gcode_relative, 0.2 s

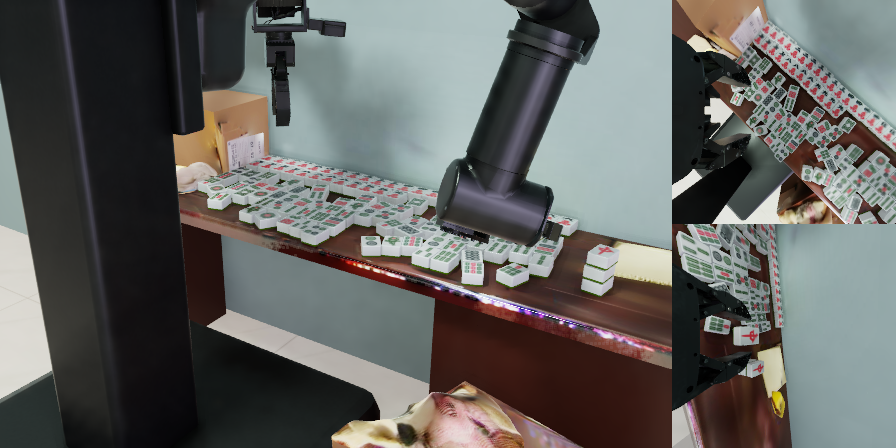R 228 -485 102, 89 -14 -44, -16 -99 0, 34. L 269 51 188, -1 0 -100, -74 -67 0, 55. Camera -800 -779 534, 77 50 -39, 55 -84 0

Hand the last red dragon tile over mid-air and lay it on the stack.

T1 G91 G1 X2.3 Y-6.6 Z-0.2 A0.0 B0.0 C0.0 S21.0
T2 G91 G1 X0.0 Y0.0 Z0.0 A0.0 B0.0 C0.0 S55.9
